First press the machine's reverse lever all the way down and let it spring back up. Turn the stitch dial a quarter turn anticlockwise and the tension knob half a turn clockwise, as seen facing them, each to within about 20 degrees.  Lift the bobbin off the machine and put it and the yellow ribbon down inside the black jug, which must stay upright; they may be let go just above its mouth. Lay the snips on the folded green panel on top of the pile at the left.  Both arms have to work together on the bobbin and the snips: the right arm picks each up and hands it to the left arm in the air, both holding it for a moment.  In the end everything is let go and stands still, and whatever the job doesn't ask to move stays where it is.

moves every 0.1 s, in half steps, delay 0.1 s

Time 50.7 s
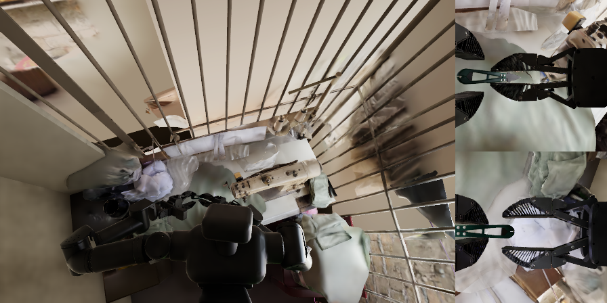C570 R460821297420548536510451587017e579777222 L455818297560572535491550414038e368716230

L500502500500500500474
L500502502500500500491
L500500502500500500492
L500500500500500500492
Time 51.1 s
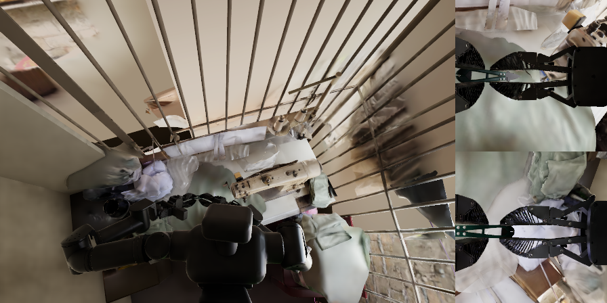C570 R460821297420548537510451587017e579777222 L455818297560572535491550414017e368716231

L500500500500500500492
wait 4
R500500500500500500526
R500500500500500500526
R500500500500500500521
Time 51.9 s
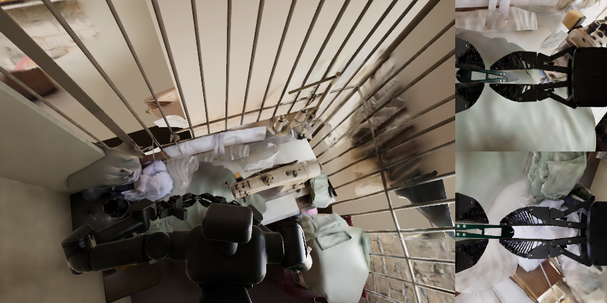C570 R460821296420548536510451587026e579777222 L455818297560572535491550414017e368716231

R500500502500500500509
hold
hold
hold
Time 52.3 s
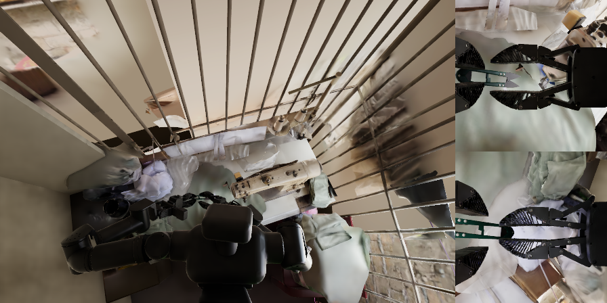C570 R460821296420548536510451587041e580777222 L455818297560572535491550414017e368716230

hold
R519488492 L473490489
R538478482 L448480479
R558474474 L425484473497488494490
R565472469 L419488470497480490490
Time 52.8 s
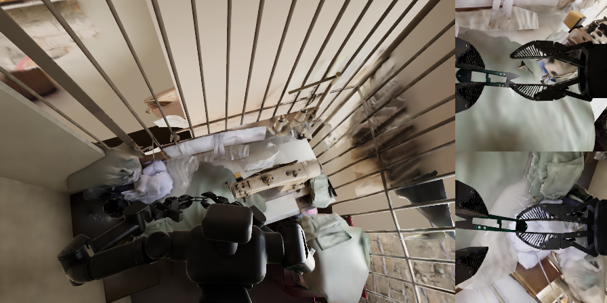C570 R465818295420547537510451586041e584775220 L449815294561571535492549413017e370715221

R556478474 L397508454492456477490
R542484478 L382520444488438465490
R521492488 L368536431484430463490
R507498493 L370536431484430463490
